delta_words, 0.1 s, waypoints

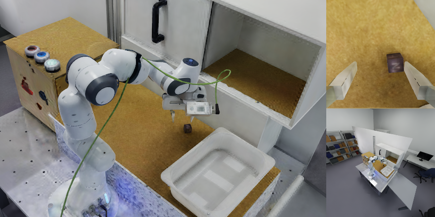R 156 1133 1248, -1 100 2, 100 1 10, 80. Camera 1199, 4 65 76, 100 -6 0

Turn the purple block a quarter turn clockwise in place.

R right 28 down 2 near 11 tipnear 1 ccw 2 tipright 1
